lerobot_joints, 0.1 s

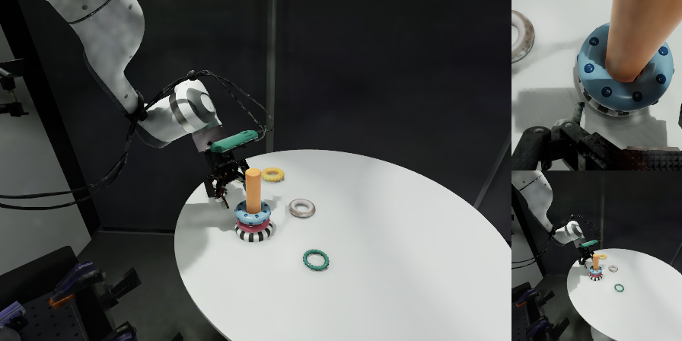R joints 7 28 1 -118 -45 134 -49, 569 -11 73, 2 -50 -87, -100 -5 1, 87. Camera 193 -485 512, 60 64 -49, 72 -69 -2
{"j1.pos": 7.4, "j2.pos": 27.6, "j3.pos": 0.6, "j4.pos": -118.3, "j5.pos": -44.8, "j6.pos": 133.9, "j7.pos": -49.2, "grip.pos": 100}

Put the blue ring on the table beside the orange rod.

{"j1.pos": 7.2, "j2.pos": 28.5, "j3.pos": -0.4, "j4.pos": -118.3, "j5.pos": -46.8, "j6.pos": 135.7, "j7.pos": -48.9, "grip.pos": 100}
